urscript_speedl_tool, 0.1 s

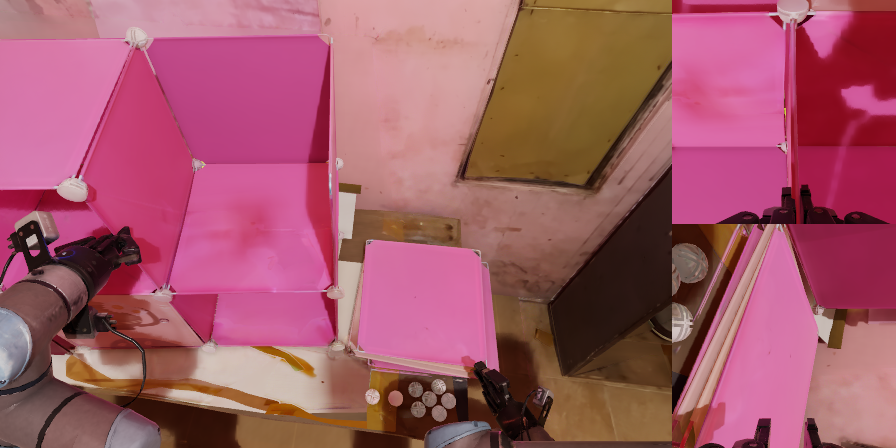R 354 1056 248, -31 38 87, -13 -93 35, 26. L -365 607 364, -1 57 82, -100 0 -1, 6. Camera 1187, 0 84 54, 100 0 0

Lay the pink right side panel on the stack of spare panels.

speedl(in_tool([-0.012, 0.242, 0.074, -0.54, -0.03, -0.15]), a=5) # right
rq_move(180) # right
speedl(in_tool([0.000, 0.000, 0.000, 0.00, 0.00, 0.00]), a=5) # left
rq_move(255) # left
